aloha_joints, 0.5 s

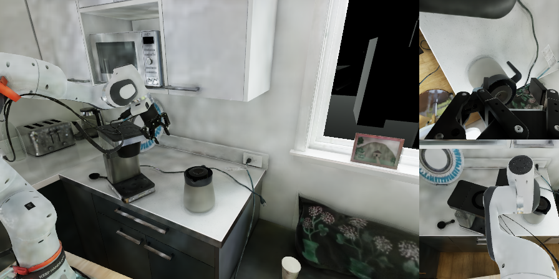R joints -14 -21 0 -128 -12 127 104, 510 -157 326, 28 -24 -93, 87 -34 35, 63. Camera -283 -719 693, 86 36 -37, 38 -93 -1
[-0.236, -0.362, -0.002, -2.237, -0.206, 2.218, 1.815, 0.73]

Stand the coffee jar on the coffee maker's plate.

[-0.278, -0.217, -0.063, -2.122, -0.072, 2.223, 1.950, 0.79]
